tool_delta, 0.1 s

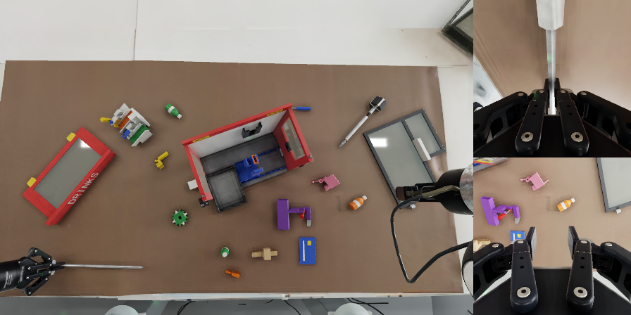R 379 550 7, 0 100 0, 100 0 6, 40. L -535 859 -217, 50 87 -3, 4 1 100, 8. Camera 890, 2 99 14, 100 -2 0

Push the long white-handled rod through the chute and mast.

R500500500500500500499 L450568507502497476492
